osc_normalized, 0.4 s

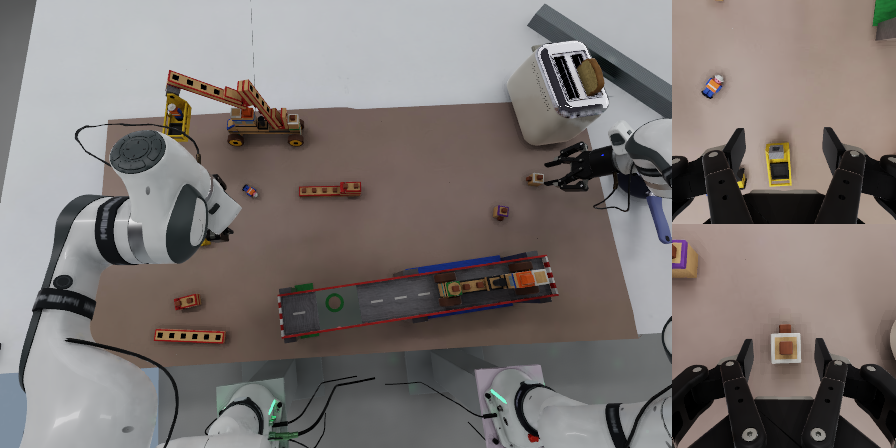R 649 -522 69, 12 48 -87, 98 -22 1, 57. L 517 379 226, 0 0 -100, -100 -7 0, 68. Camera 324 140 934, 23 -2 -97, -5 -100 1

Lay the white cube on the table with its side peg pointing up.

[-0.001, -0.004, -0.137, 0.003, -0.001, 0.007, -0.30, 0.000, 0.000, 0.000, 0.000, 0.000, 0.000, -0.56]
